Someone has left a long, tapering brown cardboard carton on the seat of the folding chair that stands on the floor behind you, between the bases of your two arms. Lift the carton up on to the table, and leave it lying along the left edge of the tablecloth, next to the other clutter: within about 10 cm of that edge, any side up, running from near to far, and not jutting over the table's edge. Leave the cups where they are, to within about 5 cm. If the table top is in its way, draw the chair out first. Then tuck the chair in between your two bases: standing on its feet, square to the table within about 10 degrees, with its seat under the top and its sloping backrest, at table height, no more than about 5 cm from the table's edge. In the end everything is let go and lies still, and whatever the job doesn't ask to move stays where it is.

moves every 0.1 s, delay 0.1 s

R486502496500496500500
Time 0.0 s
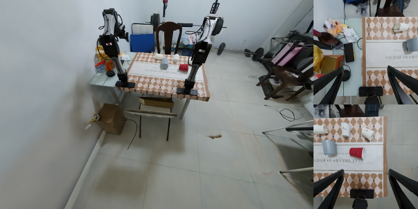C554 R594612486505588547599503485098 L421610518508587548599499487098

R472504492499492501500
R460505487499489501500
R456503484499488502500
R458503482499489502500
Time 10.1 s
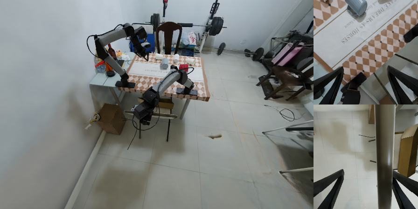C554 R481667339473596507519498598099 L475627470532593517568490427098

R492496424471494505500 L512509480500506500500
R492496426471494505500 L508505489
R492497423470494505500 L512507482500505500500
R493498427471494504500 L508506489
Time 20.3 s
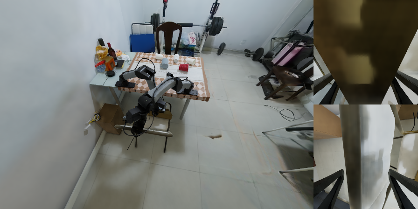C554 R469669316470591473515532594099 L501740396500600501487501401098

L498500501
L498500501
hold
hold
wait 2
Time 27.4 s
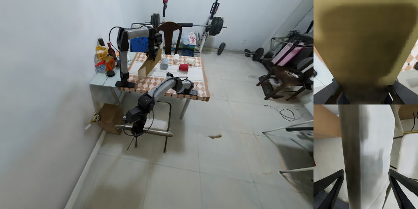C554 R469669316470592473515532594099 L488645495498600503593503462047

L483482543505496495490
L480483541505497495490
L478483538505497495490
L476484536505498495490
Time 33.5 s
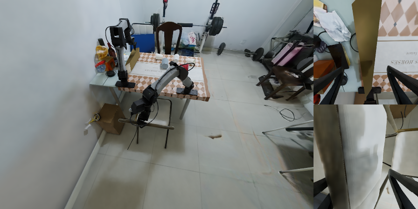C554 R476670338473594479515525596099 L429639542500599512599501486097

R501495567511502502500 L500459489515501497500
R503496567511501501500 L500464490513501497500
R503497566511501501500 L501482494508501497500
R504498568512501500500 L502496499503500498500
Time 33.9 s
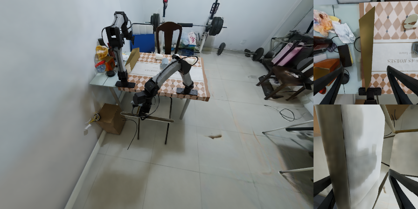C554 R478669350473594481515524596099 L428625538502596527599502486097

R505499569512501500500 L502506503
R506499570513501499500 L502509504
R508500571513501499500 L502509504
R509501571514501499500 L502509504
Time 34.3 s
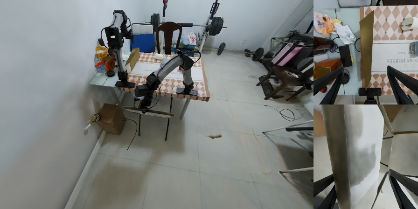C554 R479668363472595483514521597099 L428623537503596529599501486097

R510501572514501499500 L502507504
R510502571514501498500 L502504505
R511502571514501498500 L501503504
R512503571514501497500 L501503503
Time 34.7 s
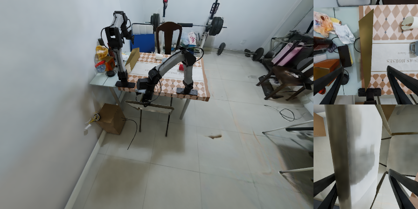C554 R481667380471595487515518597099 L428624538504596529599500486097

R514502571514501497500 L501503502
R515503570515501497500 L500503501
R516503569515500497500 L500502500
R516504569515500496500
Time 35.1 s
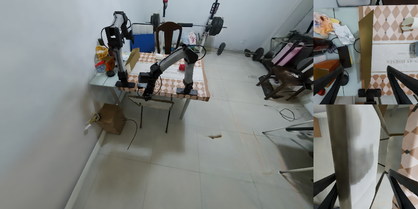C554 R482667394471595491515514598099 L428625538504596528599500486097

R516504569515500496500
R516504566514500496500
R516504555514500495500
R516505549513500495500
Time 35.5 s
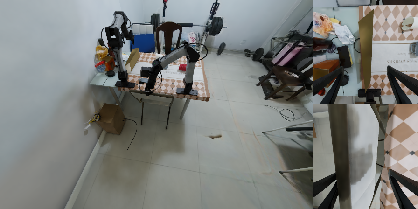C554 R484666407470595494516511598099 L428625538504596528599500486097

R515506543512500495500
R514506540511500496500
R514505540511501495500
R513505536511501495500
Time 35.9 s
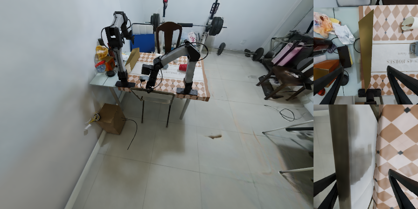C554 R485666414471596496514508599099 L428625538504596528599500486097

R512505534511502495500
R512505535512502496500
R513505538512503496500
R514505541512503495500
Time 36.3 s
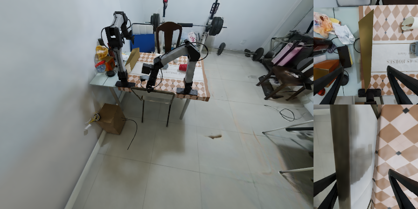C554 R485666414470595494512509599099 L428625538504596528599500486097

R514504544513504495500
R515504545514504495500
R514504545515505495500
R514504545515506495500
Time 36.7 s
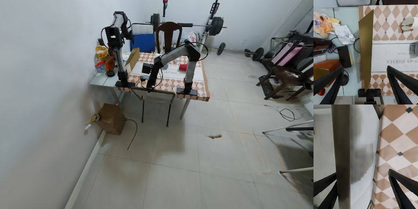C554 R486667414471595492510512599099 L428625538504596528599500486097

R513503544516506495500
R513503544516507495500
R513503544516507495500
R513503544516507495500
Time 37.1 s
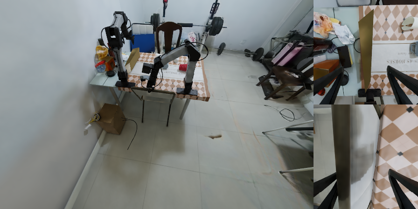C554 R486667414471595491509512599099 L428625538504596528599500486097

R512503544516507495500
R513503544516507495500
R510502532516507495500
R506501520516507495500
R503497507516507495500
R499493494514506496500
R497494488510505497500
R499481484504504497500
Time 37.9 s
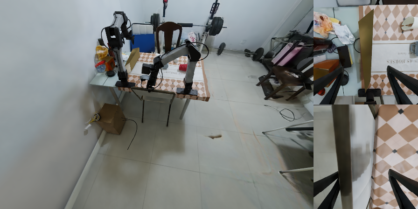C554 R486664414472596502513502599099 L428625538504596528599500486097

R504468487499503497500
R507455489496503498500
R510449488495502498500
R513452485494501497500
